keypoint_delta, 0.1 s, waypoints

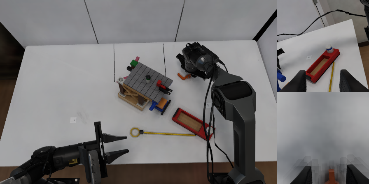R 232 840 497, 19 96 18, 68 0 -74, 36. L -58 637 121, 96 19 21, 13 37 -92, 34. Camera 861, -2 90 43, 100 2 0

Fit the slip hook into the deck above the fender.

R502515497497502498502500491 L499500501501502493500499502
